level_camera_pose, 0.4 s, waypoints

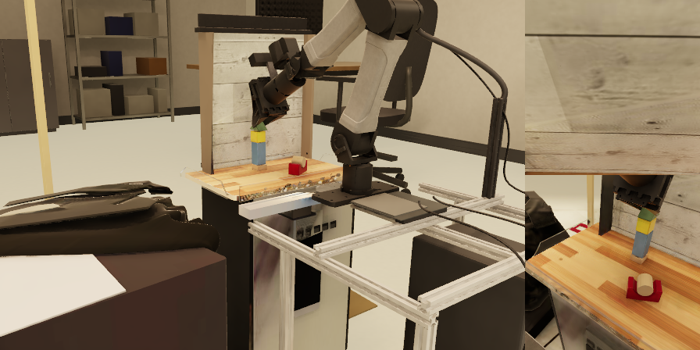R -7 201 1309, -52 49 70, 80 0 60, 25. Camera 324, 0 25 97, 100 -1 0
R498550577448549570580500560025

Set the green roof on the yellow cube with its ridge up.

R500550575449552569580500560056
